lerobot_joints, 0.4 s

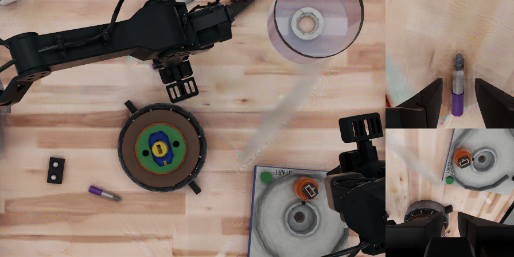R joints 17 72 76 -74 1 7, -72 -209 240, -9 32 -94, -98 -17 4, 16. L joints 19 129 100 -59 0 1, 142 48 25, 1 0 -100, -94 -33 -1, 29. Camera 4 6 856, 0 0 -100, 1 -100 0
{"right_j1.pos": 16.8, "right_j2.pos": 72.1, "right_j3.pos": 76.0, "right_j4.pos": -74.1, "right_j5.pos": 0.6, "right_j6.pos": 7.5, "right_grip.pos": 20, "left_j1.pos": 18.9, "left_j2.pos": 128.6, "left_j3.pos": 99.8, "left_j4.pos": -59.2, "left_j5.pos": -0.4, "left_j6.pos": 0.5, "left_grip.pos": 37}

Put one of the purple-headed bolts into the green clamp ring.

{"right_j1.pos": 16.8, "right_j2.pos": 72.1, "right_j3.pos": 76.0, "right_j4.pos": -74.1, "right_j5.pos": 0.6, "right_j6.pos": 7.5, "right_grip.pos": 19, "left_j1.pos": 18.4, "left_j2.pos": 129.1, "left_j3.pos": 98.5, "left_j4.pos": -57.2, "left_j5.pos": -1.6, "left_j6.pos": -0.7, "left_grip.pos": 38}
